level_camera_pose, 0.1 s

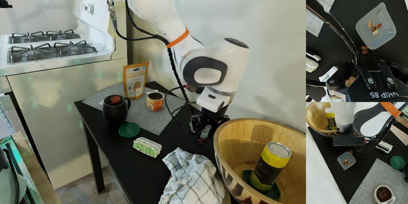R 211 451 494, -4 100 6, 100 3 5, 41. Camera 502, 2 54 84, 100 -5 0
R553613373496600506600503505041

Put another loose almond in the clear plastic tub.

R553615373500600507600500504041
